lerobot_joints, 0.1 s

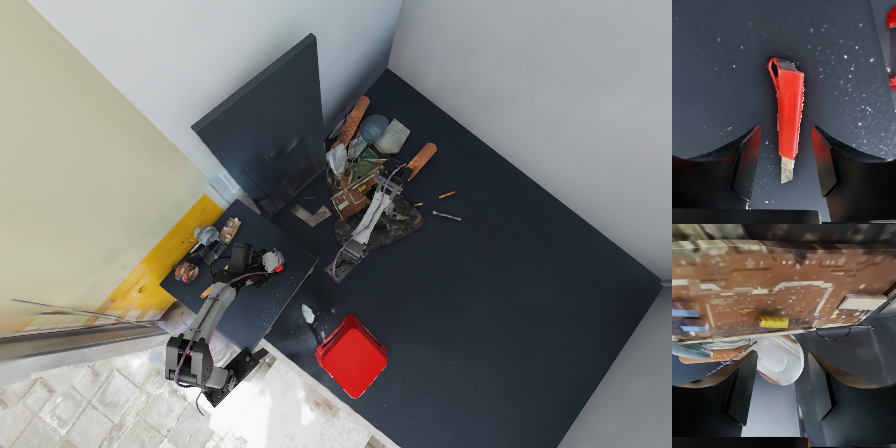R joints -76 154 74 -7 -23 109, 186 -655 148, 39 5 -92, 6 99 8, 56. L joints -55 108 72 -33 22 45, 191 -38 401, -13 -48 -87, -97 26 0, 55. Camera -83 -146 1524, 19 -19 -96, -70 -71 0
{"right_j1.pos": -75.9, "right_j2.pos": 153.7, "right_j3.pos": 73.5, "right_j4.pos": -7.1, "right_j5.pos": -22.9, "right_j6.pos": 109.0, "right_grip.pos": 64, "left_j1.pos": -55.3, "left_j2.pos": 107.8, "left_j3.pos": 71.7, "left_j4.pos": -33.2, "left_j5.pos": 22.3, "left_j6.pos": 45.5, "left_grip.pos": 64}

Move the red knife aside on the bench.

{"right_j1.pos": -75.9, "right_j2.pos": 153.7, "right_j3.pos": 73.5, "right_j4.pos": -7.1, "right_j5.pos": -22.9, "right_j6.pos": 109.0, "right_grip.pos": 65, "left_j1.pos": -55.1, "left_j2.pos": 110.9, "left_j3.pos": 69.9, "left_j4.pos": -30.3, "left_j5.pos": 22.5, "left_j6.pos": 46.7, "left_grip.pos": 64}
